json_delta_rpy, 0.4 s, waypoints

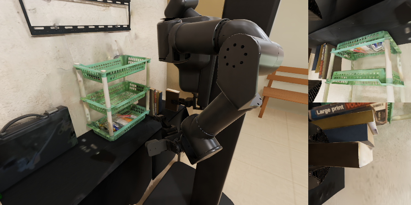R 238 -303 112, 99 6 -15, 5 -100 -4, 37. L 55 223 214, 83 -44 -35, 31 -17 94, 105. Camera -294 745 680, 51 -73 -45, -82 -57 0

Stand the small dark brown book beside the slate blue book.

{"right": {"position": {"x": 37.7, "y": 10.0, "z": -11.5}, "rotation": {"roll": -0.1, "pitch": 0.0, "yaw": 0.0}, "grip": 0.00}, "left": {"position": {"x": 0.0, "y": 0.1, "z": 0.0}}}
